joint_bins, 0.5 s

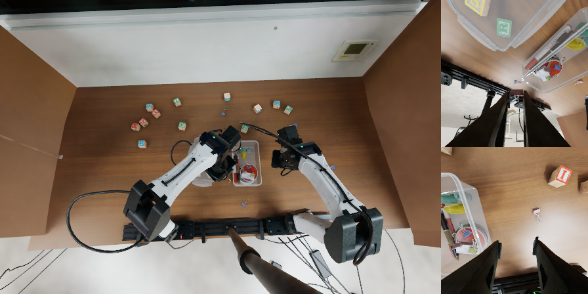R joints 9 76 51 -55 5 21, 244 -224 119, 17 -4 -98, -20 -98 1, 46. L joints -43 97 78 -72 15 -80, 195 15 154, -19 -17 -97, 62 -79 2, 18. Camera 15 41 918, 36 -2 -93, -5 -100 0

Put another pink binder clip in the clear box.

79 169 145 129 123 43 125 109 183 190 116 130 151 10
